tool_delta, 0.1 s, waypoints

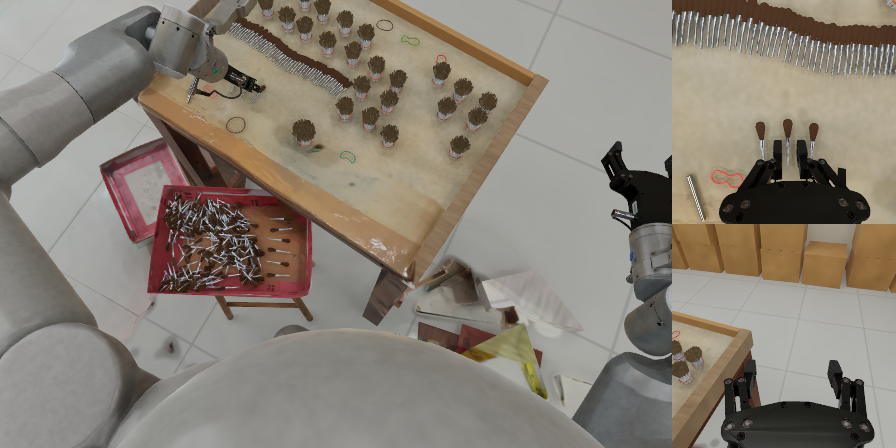R 438 593 297, 26 27 93, 96 -1 -27, 69. L -179 765 546, 19 91 38, 90 0 -43, 14. Camera 791, 0 95 32, 100 0 0

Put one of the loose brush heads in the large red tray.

L498500506500501500498
